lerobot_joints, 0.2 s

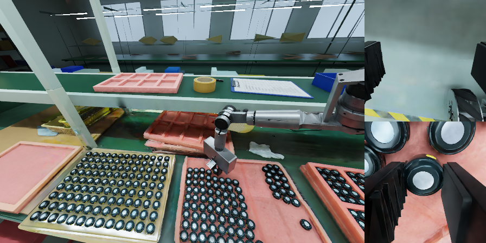R joints 48 76 -31 -48 109 74 -68, 729 -152 42, 6 -9 -99, 83 56 0, 28. L joints 69 101 -102 -80 13 44 -19, 404 450 -331, 22 1 -97, 1 -100 -1, 72. Base. Camera 367 -1 585, 82 2 -57, 1 -100 -2
{"right_j1.pos": 48.3, "right_j2.pos": 75.8, "right_j3.pos": -31.2, "right_j4.pos": -48.4, "right_j5.pos": 108.5, "right_j6.pos": 74.3, "right_j7.pos": -67.5, "right_grip.pos": 39, "left_j1.pos": 68.6, "left_j2.pos": 100.9, "left_j3.pos": -101.9, "left_j4.pos": -79.7, "left_j5.pos": 12.8, "left_j6.pos": 44.1, "left_j7.pos": -18.6, "left_grip.pos": 100, "forward.pos": 0.0, "left.pos": 0.0, "turn_left.pos": 0.0}

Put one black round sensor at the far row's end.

{"right_j1.pos": 48.0, "right_j2.pos": 75.9, "right_j3.pos": -31.2, "right_j4.pos": -48.4, "right_j5.pos": 108.4, "right_j6.pos": 74.1, "right_j7.pos": -67.5, "right_grip.pos": 33, "left_j1.pos": 68.6, "left_j2.pos": 100.9, "left_j3.pos": -101.9, "left_j4.pos": -79.7, "left_j5.pos": 12.8, "left_j6.pos": 44.1, "left_j7.pos": -18.6, "left_grip.pos": 100, "forward.pos": 0.0, "left.pos": 0.0, "turn_left.pos": 0.0}
